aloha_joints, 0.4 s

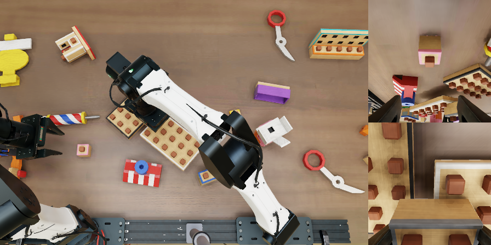R joints 47 133 118 -77 -5 86, 295 86 73, -8 3 -100, -63 -77 3, 63. L joints 36 96 66 -79 25 -51, 218 315 110, 1 -51 -86, 100 2 0, 51. Camera 32 -2 896, 29 -1 -96, 0 -100 1
[0.624, 1.673, 1.151, -1.376, 0.441, -0.889, 0.53, 0.816, 2.327, 2.066, -1.343, -0.086, 1.499, 0.66]

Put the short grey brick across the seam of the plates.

[0.624, 1.673, 1.151, -1.376, 0.441, -0.889, 0.54, 0.828, 2.329, 2.082, -1.326, -0.026, 1.536, 0.49]
